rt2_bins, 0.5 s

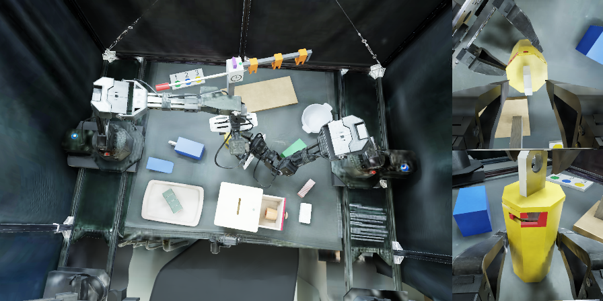R 50 20 68, 49 86 -12, 87 -49 2, 52. L 52 22 155, 0 3 -100, -21 98 3, 39. Camera -275 21 1054, 27 2 -96, 7 -100 0

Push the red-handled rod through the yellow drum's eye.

0 134 124 154 126 126 130 211 147 162 155 121 134 178 98
